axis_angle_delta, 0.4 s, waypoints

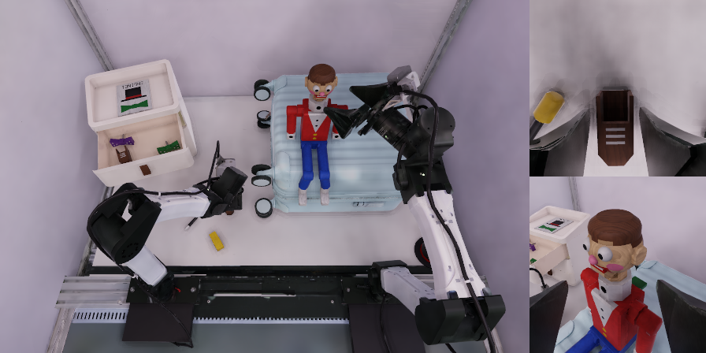R 314 -173 451, 71 68 20, 69 -72 0, 84. L 287 136 25, 64 2 -77, 1 -100 -2, 45. Camera -198 -24 971, 52 4 -85, 1 -100 -4

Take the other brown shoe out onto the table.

right position: 0.0 0.0 -0.1; rotation: 0.70 0.35 -0.62 0.5; gripper: 8.5
left position: 0.2 -0.2 0.2; rotation: -1.00 0.09 -0.02 0.5; gripper: 4.4
